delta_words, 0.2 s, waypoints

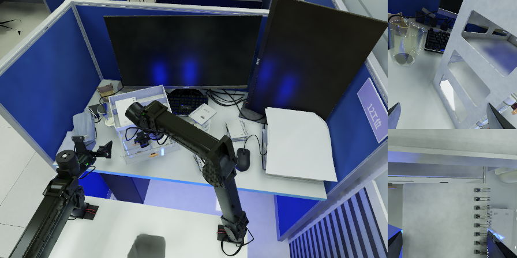R -133 737 549, 4 90 43, 93 -19 31, 81. L -386 801 563, 32 22 92, 91 -36 -23, 89. Camera 929, 0 78 62, 100 0 0

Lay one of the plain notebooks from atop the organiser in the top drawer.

R left 2 down 15 away 3 tipaway 1 tipleft 1 close 11 L right 0 tipaway 0
